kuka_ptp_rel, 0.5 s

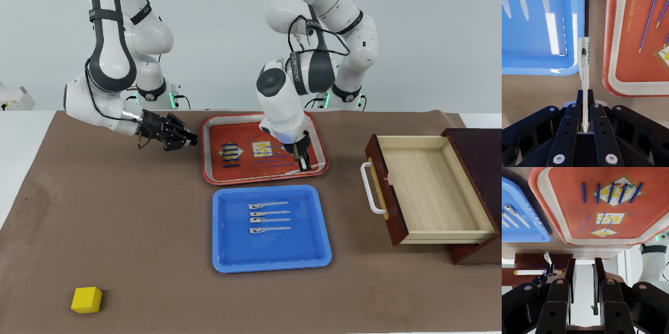R joints -2 -9 4 -141 63 110 52, 422 -185 158, -8 83 -56, -100 -10 1, 20. L joints 74 -49 -95 -105 -28 101 77, 499 159 122, -1 39 -92, -100 -6 -2, 8. Camera 1049 -38 875, -59 3 -81, 2 100 2

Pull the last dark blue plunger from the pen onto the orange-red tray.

R: GRIP(19.9)
L: PTP_REL {A1 11.77, A2 -1.05, A3 -7.40, A4 10.58, A5 -5.29, A6 0.06, A7 0.95}
L: GRIP(0.0)
